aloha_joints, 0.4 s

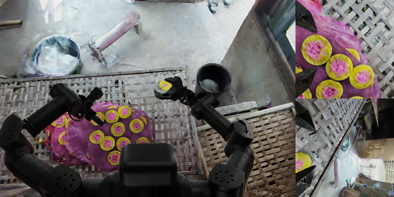R joints -46 -33 71 -69 -52 6 13, 591 -50 53, 56 66 -50, 75 -66 -4, 88. L joints -65 62 -80 -101 77 70 -1, 380 291 46, 3 -15 -99, -64 -76 10, 88. Camera 31 -18 1283, 36 2 -93, 1 -100 -2
[-1.140, 1.082, -1.404, -1.771, 1.343, 1.219, -0.022, 0.93, -0.803, -0.583, 1.244, -1.197, -0.909, 0.098, 0.221, 0.93]

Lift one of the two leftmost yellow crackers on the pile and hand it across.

[-1.138, 1.069, -1.408, -1.755, 1.343, 1.223, -0.020, 0.73, -0.844, -0.640, 1.292, -1.544, -0.907, 0.255, 0.120, 0.93]
